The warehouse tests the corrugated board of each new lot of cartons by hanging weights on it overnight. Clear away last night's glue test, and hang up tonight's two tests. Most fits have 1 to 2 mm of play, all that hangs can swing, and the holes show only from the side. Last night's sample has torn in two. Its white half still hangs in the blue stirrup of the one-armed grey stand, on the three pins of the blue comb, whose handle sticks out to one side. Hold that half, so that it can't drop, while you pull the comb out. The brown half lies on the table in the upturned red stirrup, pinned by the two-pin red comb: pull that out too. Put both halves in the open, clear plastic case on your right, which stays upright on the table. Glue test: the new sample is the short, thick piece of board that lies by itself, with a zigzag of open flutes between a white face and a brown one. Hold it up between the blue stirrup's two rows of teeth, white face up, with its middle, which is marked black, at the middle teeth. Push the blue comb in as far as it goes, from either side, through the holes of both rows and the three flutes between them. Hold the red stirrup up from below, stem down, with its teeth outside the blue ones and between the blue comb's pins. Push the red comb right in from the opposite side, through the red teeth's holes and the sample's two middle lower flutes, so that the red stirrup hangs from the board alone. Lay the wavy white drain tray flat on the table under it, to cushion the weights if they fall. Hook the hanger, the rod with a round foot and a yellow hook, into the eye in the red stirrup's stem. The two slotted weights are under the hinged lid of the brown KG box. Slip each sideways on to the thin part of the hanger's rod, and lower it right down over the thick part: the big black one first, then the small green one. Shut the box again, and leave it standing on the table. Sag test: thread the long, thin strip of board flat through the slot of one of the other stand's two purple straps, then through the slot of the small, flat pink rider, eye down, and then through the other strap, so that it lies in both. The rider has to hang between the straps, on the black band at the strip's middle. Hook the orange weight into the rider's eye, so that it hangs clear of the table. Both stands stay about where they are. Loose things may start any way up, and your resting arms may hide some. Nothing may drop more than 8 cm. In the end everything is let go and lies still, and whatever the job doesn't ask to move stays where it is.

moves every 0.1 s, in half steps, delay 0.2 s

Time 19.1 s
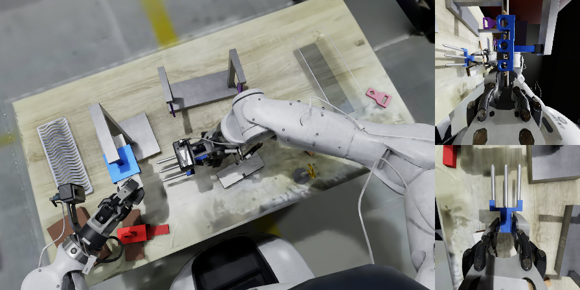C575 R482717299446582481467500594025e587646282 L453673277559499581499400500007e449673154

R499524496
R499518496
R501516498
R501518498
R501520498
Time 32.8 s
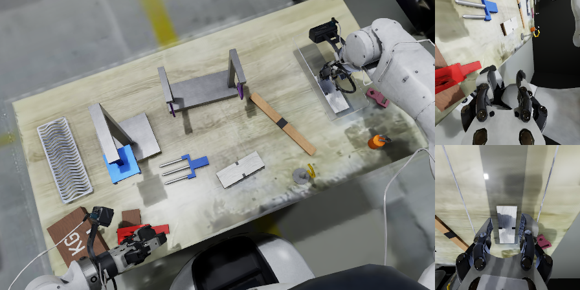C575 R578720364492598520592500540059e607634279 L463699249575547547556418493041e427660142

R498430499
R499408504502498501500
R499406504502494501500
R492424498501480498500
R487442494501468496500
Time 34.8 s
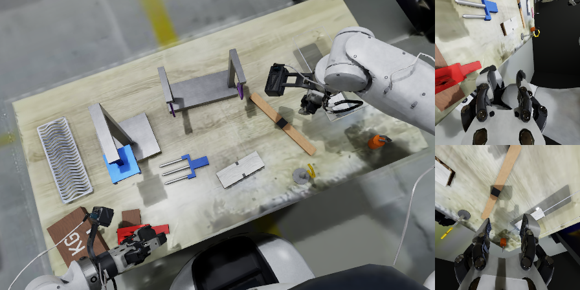C575 R550699331491599508521494598064e616626276 L463699249575547547556418493041e427660142

R461498451499474496505
R459498453499476497500
R458502455499476497500
R456508450499474496500e479492518
R454510449499474496500e479490520
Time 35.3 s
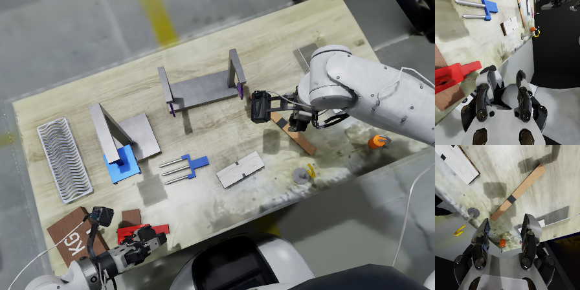C575 R542699321492599506501494600069e613626278 L463699249575547547556418493041e427660142

R456512454499472496500
R454518453499470496500
R458520455497476495500
R462528456497476495505
R464530461497474495505e463498522
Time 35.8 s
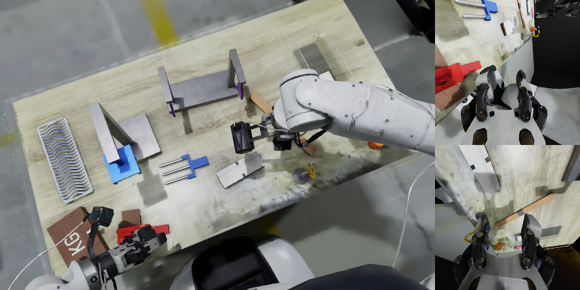C575 R530703309495600503478496597069e607627282 L463699249575547547556418493041e427660142

R470530463497476495500e465492522
R482514484501486496500
R485512489501490496500
R485516487499488497500
R488516486499488497500e479490512
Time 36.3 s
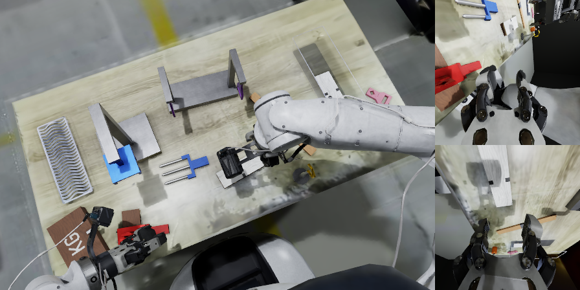C575 R524708302498600502462498592073e600627286 L463699249575547547556418493041e427660142

R491514489499492497500e481484513
R491508495501492498500
R491508495501492498500
R492510493501494498500
R490510491501494498500
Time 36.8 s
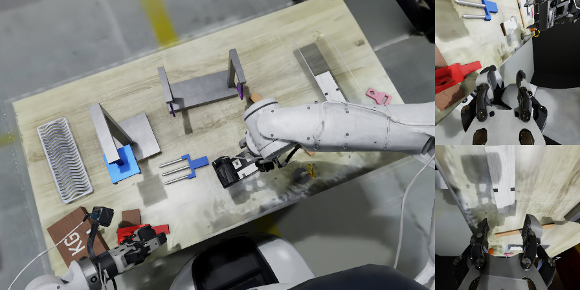C575 R521712299500600501454499589073e596626288 L463699249575547547556418493041e427660142

R494508492499494497500e484484510
R497504495e489482507
R501498504
hold
hold
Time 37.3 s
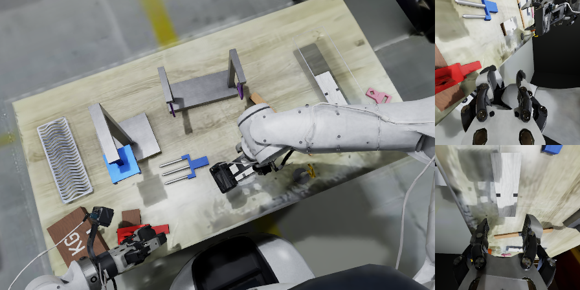C575 R520713298501600500451500587073e593625289 L463699249575547547556418493041e427660142

hold
R497522501
R496542501499500502500
R499542496
R501534496
R501528498
R501526496
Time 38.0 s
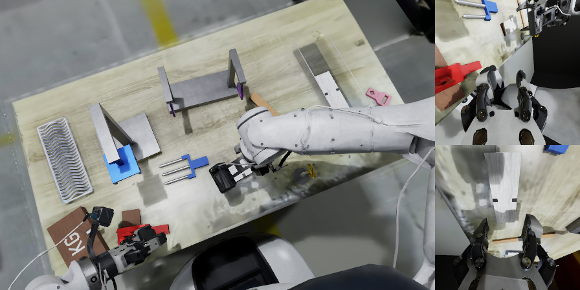C575 R519720298500600500451500587073e591628289 L463699249575547547556418493041e427660142

R501522496
R499518497
R501516498
R501516498
R501516498
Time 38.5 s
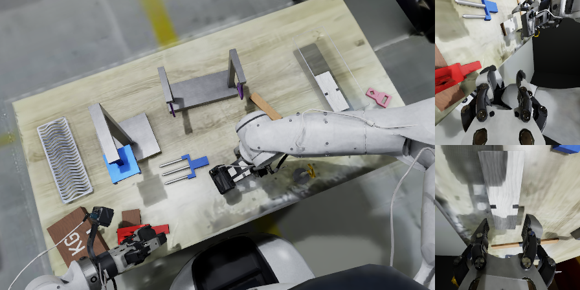C575 R519725298500600500451500587073e590630289 L463699249575547547556418493041e427660142

R501512498
R501508498499500502460
R501504498499500502460
R503502499500500500460
R503502499500500500460
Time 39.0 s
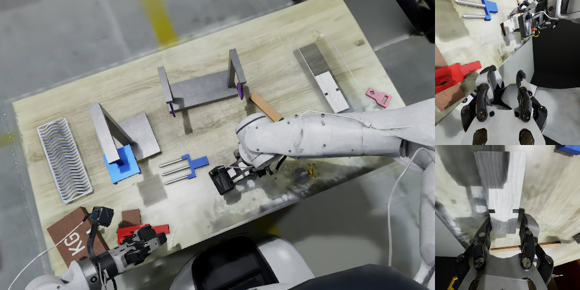C575 R518727298499600500450499587052e590631289 L463699249575547547556418493041e427660142

R503502499500500500460
R503502499498500499460
hold
hold
hold
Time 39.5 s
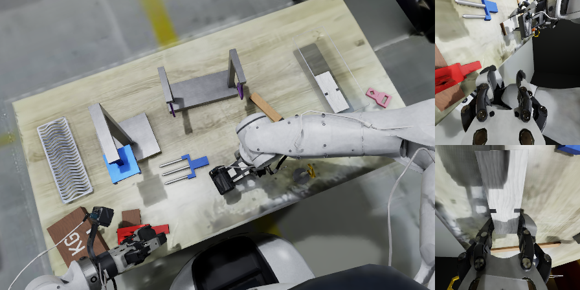C575 R519727298499600500450500587052e590630289 L463699249575547547556418493041e427660142

hold
R503470499
R503440499
R494438504503498503490
R482446503509486511490
R475448494513476517490 Le487492500
R450462486512470521490 Le485492499
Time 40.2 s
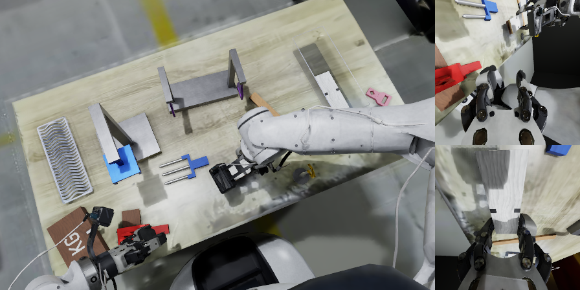C575 R518718298498600501447498585052e592627289 L463699249575547547556418493041e427660142

R434480478512470521490
R453490482506482513490
R454494474504482512490
R439494474510476516490
R447494470506478515490
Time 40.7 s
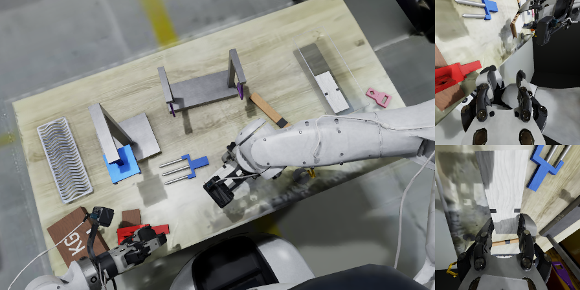C575 R507712295482598508433482572052e593627289 L463699249575547546556418493041e426659142

R451488469506478515490e493520496
R445482469511472518490e496520494
R437484460511468523490
R438488465511468523490
R438490465510470520490
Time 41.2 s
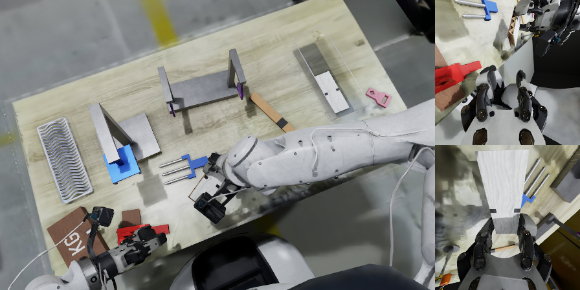C575 R492710288465593511422464551052e590630289 L463699249575547547556418493041e425659142

R440492464508474515490
R451494469506480513490
R462492475505486510490
R470492477504488508490
R471490480504490508490
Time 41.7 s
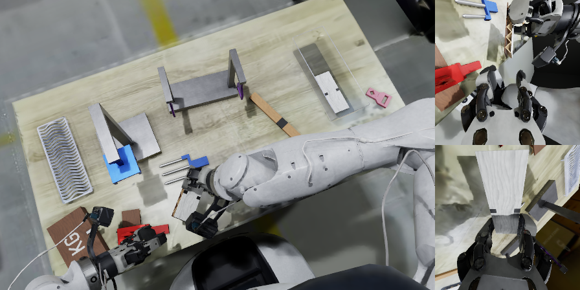C575 R479708280451587509419451532052e586633289 L463699249575547547556418493041e425659142

R476492484504492506490
R482494486503494505490 Le491494501
R485494487501494504490 Le491494501
R487494489501494503490
R486494491503496503490
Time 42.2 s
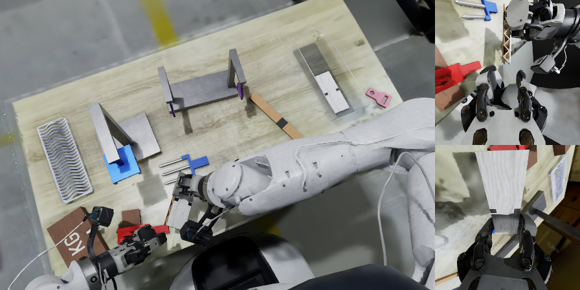C575 R474706276446584508420446525052e583634289 L463699249575547547556418493041e425659142

R486494491503496505490e495510496
R488494492
R492494493
R494494498
R497496501
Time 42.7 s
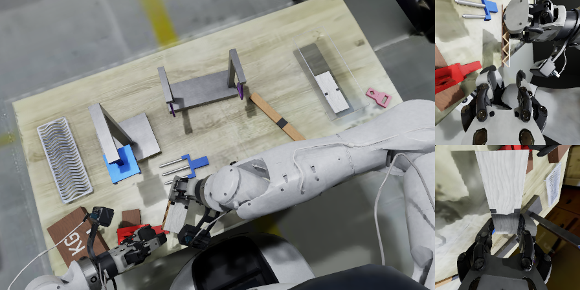C575 R472706275444583507420444522052e582635289 L463699249575547547556418493041e425659142

R497496501
R497496501
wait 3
L512510508
L522516516499502497500
L526514517
L520512515
L517510512
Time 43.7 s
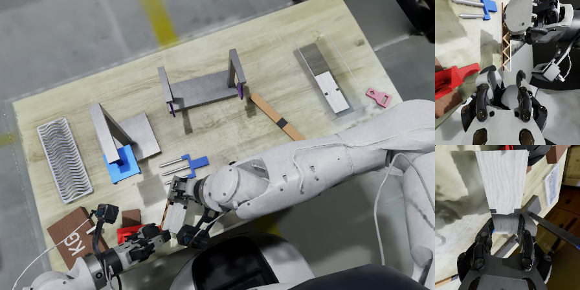C575 R471705275444583507420444522052e581635289 L466701251576547546555417493041e425660144

L514510509
L510506508
L510506508
L510506508
L513508506
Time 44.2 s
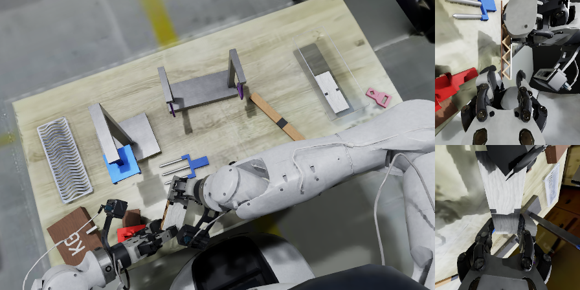C575 R471705275444583507420444522052e581635289 L469703253576547546555417493041e427662147

L513506506
L507504504500500500460
L501502503500500500460
L499500502500500500473
L502500501500500500481
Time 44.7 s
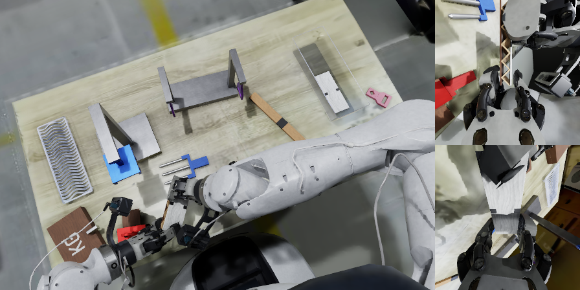C575 R471705275444583507420444522052e581635289 L471704254576547546555417493020e428663148

L502500501500500500481
L502500501500500500481
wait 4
R501500498500498500524
R501500498500498500524
R501500498500500500521
R502502501500500500505
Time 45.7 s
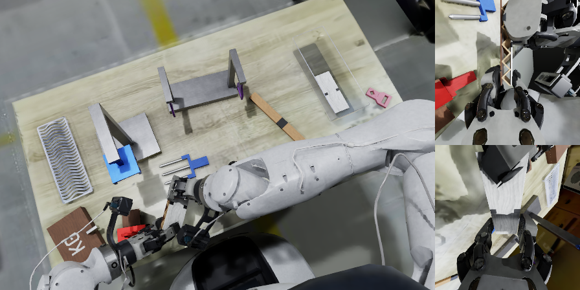C575 R471705275444582507420444522070e582634289 L471704255576547546555417493020e428664148

R519476500
R535452497
R531454502
R530460506492510499500
R535458507482518498500
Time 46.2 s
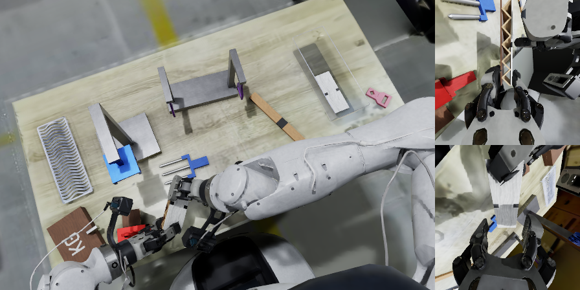C575 R476698273444582506420444521074e586632289 L471704255576547546555417493020e428664148

R530474525480524498495
R525496538476526496495
R523520552474528496493 L497494503501486490490
R523534558474530496495 L494490506505474478490
R523540552474530496493 L488484511504470474490
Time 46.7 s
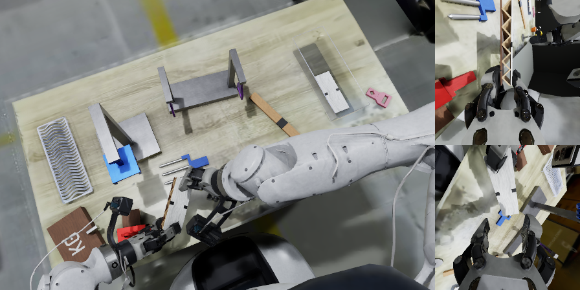C575 R482694278446584499426453547069e594629288 L471703255575544549553416494020e430664147

R521538545473530498495 L481480519501470473490
R523532545472530497494 L476474528502470473490
R526530549472530495500 L475474532502470473490
R524530556474528496494 L470474539502470473490
R522532556474528496500 L468472546502470475490
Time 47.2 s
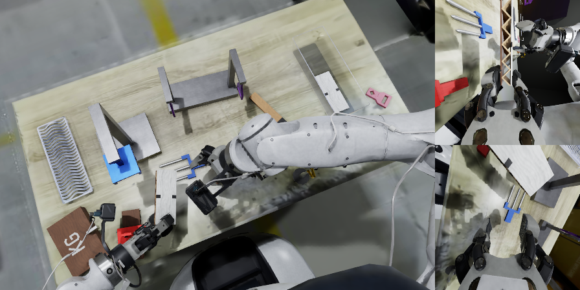C575 R487703289447585491440471575060e597631286 L467697261568525569532405502020e438665142

R515532549476528496495 L464468547503472478490
R506530533480522498500 L465466541504476480490
R503526522484518499500 L467472536503480484490
R502516513490510499500 L480484521501488490490
R499512508492508499500 L485484514502490492490
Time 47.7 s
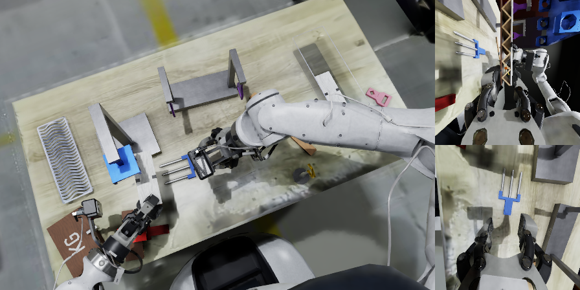C575 R490709299447583485457489590054e596633286 L459689272554511583513401505020e445668143

R497512503490508499500 L483482513504490493490
R499514504490508499500 L486480512504492493490
R499512504494508498500 L486484510502492492490e519506506
R499510504494506498500 L488486511502492494490e519506506
R499510502494504498500 L491488508502494494490
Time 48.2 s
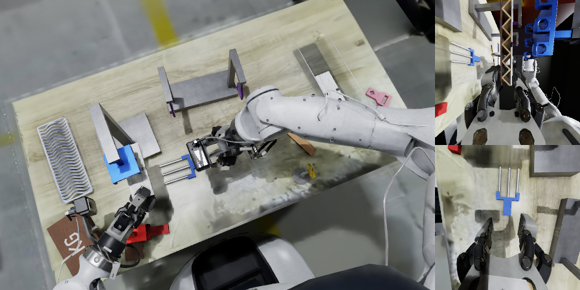C575 R489712300446582483463495593054e594634286 L455685275548506587507400503020e448669145

R501510504496506499500 L491490508501496496490
R501510503496506499500 L489488507502494494490
R501508503494504498500 L489488507504494495490
R501506504 L494494504
R501504504
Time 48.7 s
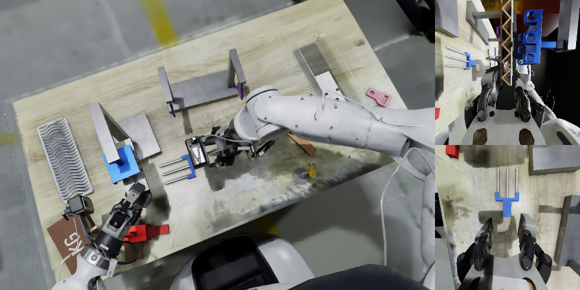C575 R488713300446582481467500594054e593635286 L453682277545502589503400501020e450670146

R504502501
R504502501e504508495
R504502501
R504504501
R504504501
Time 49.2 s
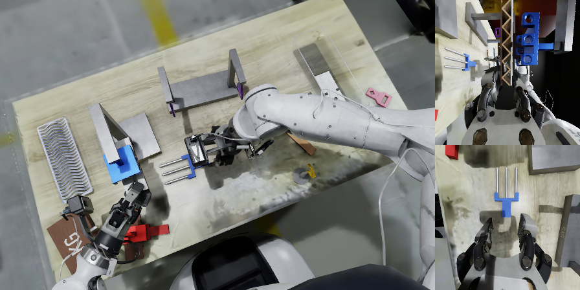C575 R488713300446582481467500594054e592636286 L453682277544502590502400501020e450670146

R504504501
R504502501
R504502501
R503502503
R503502503
hold
R490520499
R480534496500502500500
R480534489
R486530491
R487526496
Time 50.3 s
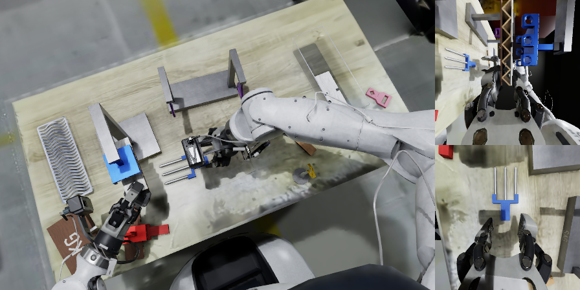C575 R485718300445582481468500595054e590638286 L453682277544502590502400501020e450670146

R489522494500502500500
R491518495
R493514496
R492514498
R492514498
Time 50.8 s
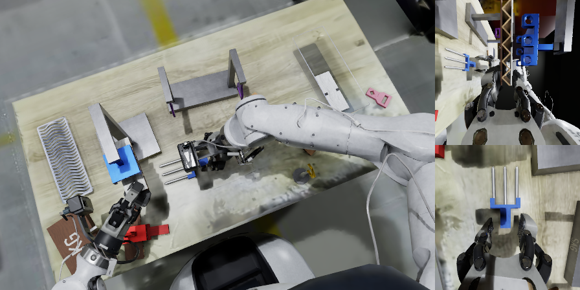C575 R483723299445582482468500595054e586641285 L453682277544502590502400501020e450670146

R493514496
R495510496
R499506497500500500460
R501504498500500500460
R501504498498500499460
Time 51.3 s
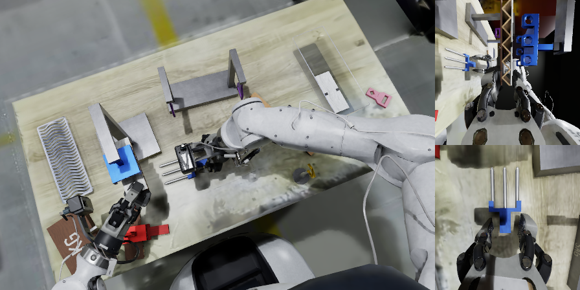C575 R481725299445582482468500595042e584642285 L453682277544502590502400501020e450670146

R500502500498500499476
R500502500500500500476
R500502500500500500476
hold
hold
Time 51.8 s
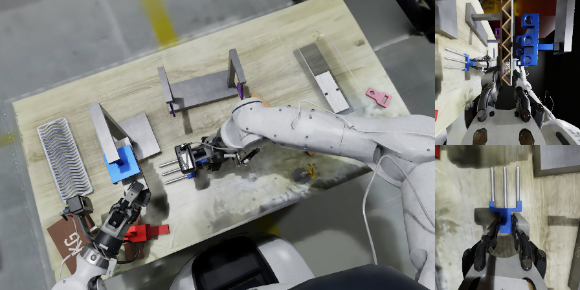C575 R481725299445582481468500595025e585641286 L453682277544502590502400501020e450670146

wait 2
R502466501
R502432501
R497398509
R496388513503496503490
R500384519503494503490
R503384524504494501490
R506384525504492499490e510466508
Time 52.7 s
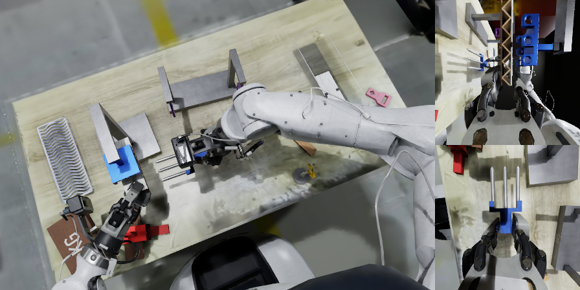C575 R482704299446582479466502594025e588634288 L453682277544502590502400501020e450670146

R508384520504490501490e508468507
R488388511501492503490
R468394506502494501490
R472436501504494501490
R490476505
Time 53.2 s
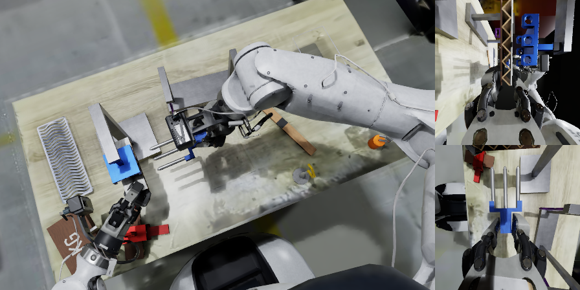C575 R481677302448582476460502592025e589626290 L453682277544502590502400501020e450670146

hold
hold
hold
L496492499
L491482497501500498490
L492480498
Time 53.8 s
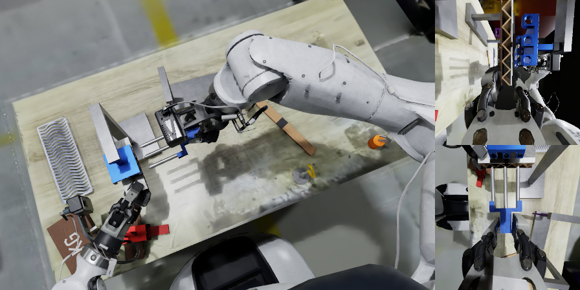C575 R479674302448582476459500591025e587623292 L453682277544502590502400501020e450670146

L499484497
L503484499
L503484499
L501490498
R494500498499502502490 L501494498501500498490
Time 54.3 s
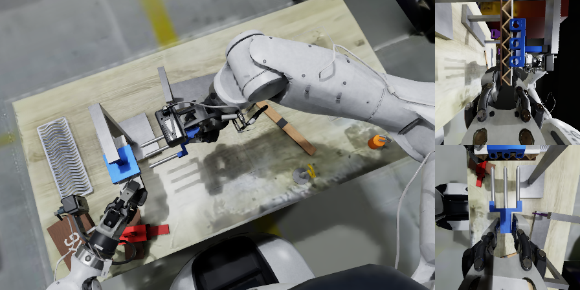C575 R479674302448582476459500591025e587623292 L452677277544501590501400500020e450670146

R489500496499502504490 L501494498
R484498492498502506490 L503492499
R484498492498502506490 L502492501501500498490
R488498492 L500496500
R494500494
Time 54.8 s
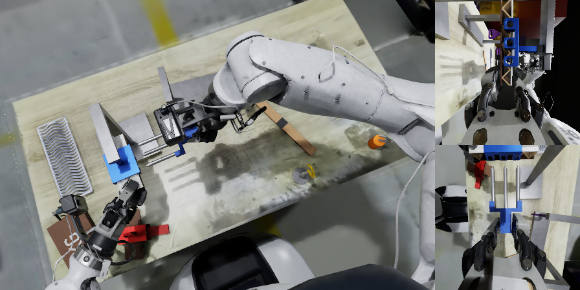C575 R477674302446581477461499592025e587624291 L452675277544500590500400500020e450670145

R496498494
R496498494
R496498494
R496498494
R496498494
R497500497
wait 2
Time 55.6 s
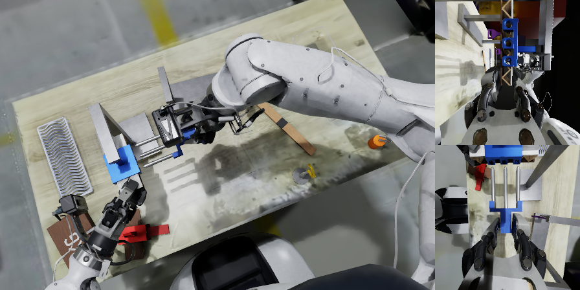C575 R477674302445580477460499592025e586624291 L452675277544500590499400500020e450670145

hold
R497502497499498502490
R492504493500496506490
R487504494
R487504494
R485500493
R487500494
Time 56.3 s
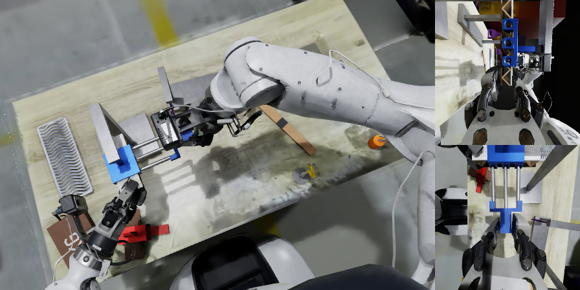C575 R474674300443579476459498591025e585625291 L452675277544500590499400500020e450670145

R482500492
R476500490
R475500487
R474500489
R474500489
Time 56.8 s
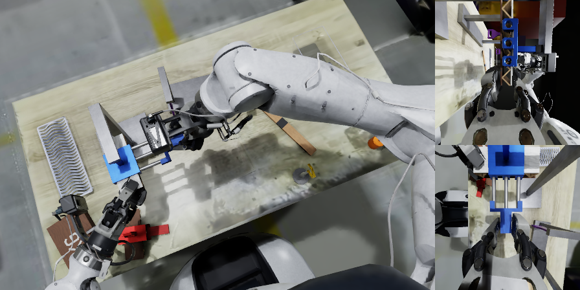C575 R469674297443578476459498591025e581626292 L452675277544500590499400500020e450670145

R474500489
R485502495
R487502496
R485500495
R489500496
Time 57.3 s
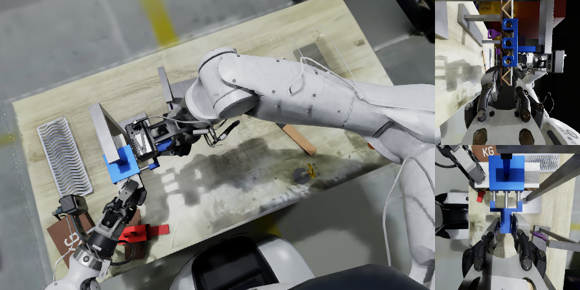C575 R463674295443578476459498591025e576626292 L452675277544500590499400500020e450670145

R492500498
R491502497
R491502497
R491500497
R491500497
